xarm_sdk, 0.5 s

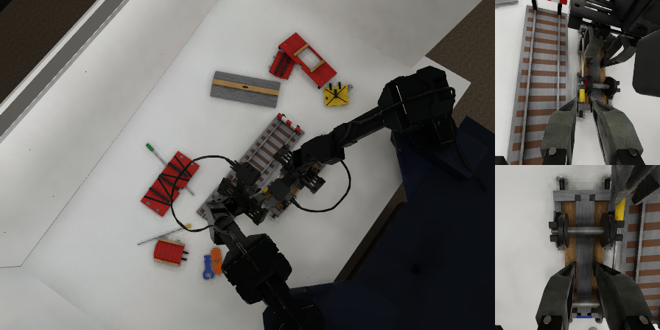R 213 -8 22, 2 17 -98, 99 -12 0, 24. L 262 83 58, -26 -60 -76, -96 8 27, 17. Camera 177 251 1280, 13 -17 -98, -80 -60 0
right.set_servo_cartesian([212.6, -8.1, 21.8, -180.0, -10.0, 83.3])
right.set_gripper_position(292)
left.set_servo_cartesian([261.6, 82.5, 57.8, 160.7, -36.6, -82.8])
left.set_gripper_position(209)

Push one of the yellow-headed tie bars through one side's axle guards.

right.set_servo_cartesian([212.5, -8.0, 21.6, -180.0, -10.0, 83.2])
right.set_gripper_position(0)
left.set_servo_cartesian([319.5, 108.6, 131.6, 162.8, -34.9, -65.8])
left.set_gripper_position(283)
